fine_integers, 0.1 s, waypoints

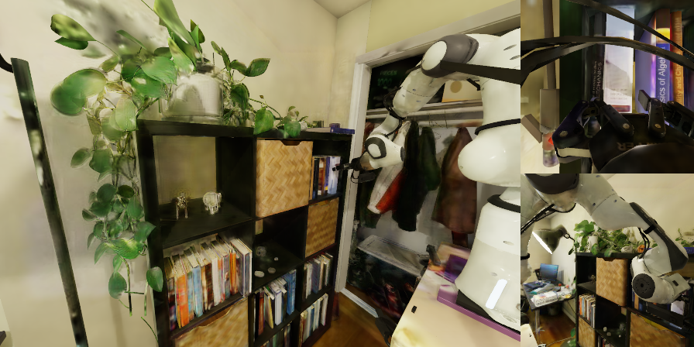R 621 -356 -213, 93 -9 -35, 10 100 0, 67. Camera 66 683 -46, 77 -61 -19, -61 -79 2
62120,-35607,-21350,930,19266,-675,6678

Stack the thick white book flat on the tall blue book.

62812,-35445,-20893,818,19056,-530,5851
